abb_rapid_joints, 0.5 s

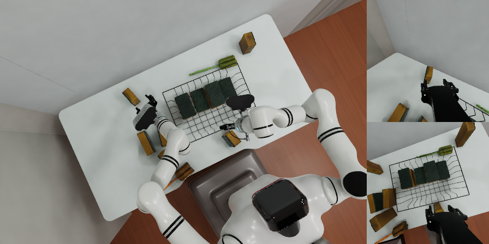R joints 62 100 -117 -99 61 107 96, 297 -65 161, 8 7 -99, -34 -93 -9, 61. L joints -69 -86 160 72 -33 -59 -113, 561 209 151, 69 19 -70, 39 -91 14, 61. Camera 329 139 1225, 7 -4 -100, -49 -87 0
T_ROB_R: MoveAbsJ [61.8,100.3,-116.6,-98.7,60.9,106.7,95.5], vmax, fine, tool0;
T_ROB_R: g_MoveTo 60.6;
T_ROB_L: MoveAbsJ [-68.8,-86.0,159.6,72.1,-32.8,-59.0,-113.4], vmax, fine, tool0;
T_ROB_L: g_MoveTo 61.2;

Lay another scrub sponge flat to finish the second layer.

T_ROB_R: MoveAbsJ [68.3,101.5,-116.2,-84.4,68.3,107.5,80.6], vmax, fine, tool0;
T_ROB_R: g_MoveTo 62.0;
T_ROB_L: MoveAbsJ [-67.4,-85.2,161.6,63.5,-35.7,-48.7,-96.5], vmax, fine, tool0;
T_ROB_L: g_MoveTo 61.5;
